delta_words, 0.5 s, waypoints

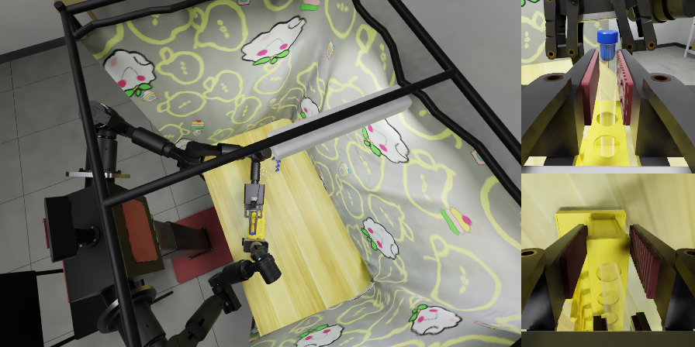R -37 1143 29, -9 99 14, -99 -10 5, 35. L -36 1082 67, -4 10 -99, -100 0 4, 14. Camera 1227, 0 95 30, 100 0 0

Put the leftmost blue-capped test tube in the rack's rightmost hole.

R near 1 tipnear 1 close 6 L right 0 tipaway 0 open 17
